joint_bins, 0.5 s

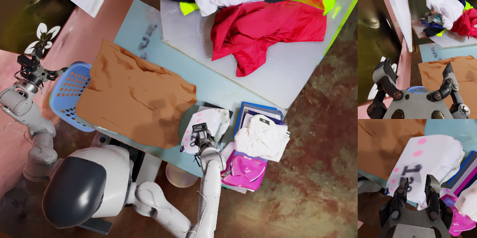R joints -51 26 53 -119 12 -19 52, 336 -407 208, 33 22 -92, 55 -83 0, 43. L joints 71 -63 -121 -131 35 -10 -76, 454 339 380, 92 -27 -27, -28 -96 -1, 121. Camera 489 -197 1419, -10 -5 -99, 35 -94 2

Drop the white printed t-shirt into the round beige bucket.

125 124 126 127 122 133 126 89 128 128 128 128 128 128 128 255
